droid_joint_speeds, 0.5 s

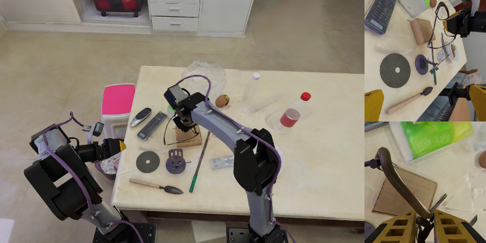R joints 39 119 104 -57 20 0, 402 18 123, 44 -9 -89, 50 -80 33, 15. L joints 44 95 63 -86 59 58, 249 273 156, 42 -78 -45, -19 -57 80, 92. Camera -88 39 827, 57 1 -82, 4 -100 1

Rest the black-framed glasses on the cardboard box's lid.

[0.01, 0.06, -0.11, 0.13, 0.05, 0.09, 0.88, 0.00, 0.00, 0.00, 0.00, 0.00, 0.00, 0.00]
